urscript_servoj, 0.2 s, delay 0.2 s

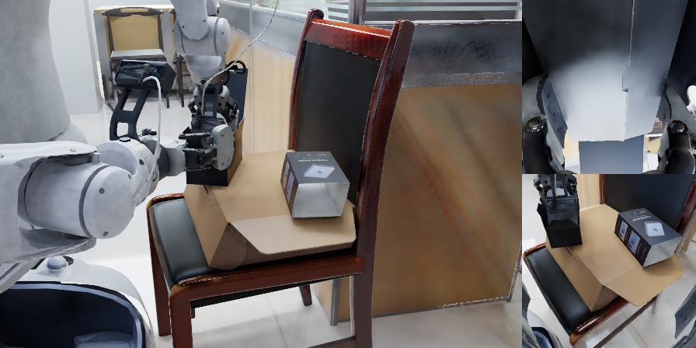R joints -112 -50 74 -113 -70 -37 -8, 313 -45 316, 42 91 -3, 91 -42 0, 126. L joints -13 -58 68 -105 36 -17 -44, 334 374 200, 6 39 -92, -98 19 1, 81. Camera 369 -723 532, 6 92 -38, 100 -7 -1
servoj([-1.9523, -0.8748, 1.2844, -1.9794, -1.2219, -0.6406, -0.1319]) # right
rq_move(0) # right
servoj([-0.2216, -1.0066, 1.1936, -1.8273, 0.6305, -0.3051, -0.7682]) # left
rq_move(91) # left

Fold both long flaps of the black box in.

servoj([-0.1824, -1.0202, 1.1860, -1.7988, 0.6382, -0.2931, -0.7565]) # left
rq_move(98) # left
